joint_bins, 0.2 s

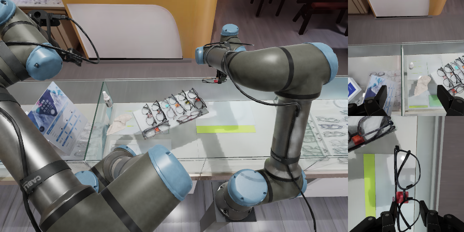R joints -80 -119 -93 -59 89 -82, 651 -301 60, 0 0 -100, 100 4 0, 44. L joints -46 -55 -109 -85 72 42, 380 343 420, 49 -1 -87, -2 -100 0, 88. Camera -196 -28 916, 57 -1 -82, -2 -100 0

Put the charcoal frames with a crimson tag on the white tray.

151 130 125 130 128 97 12 128 128 128 128 128 128 255
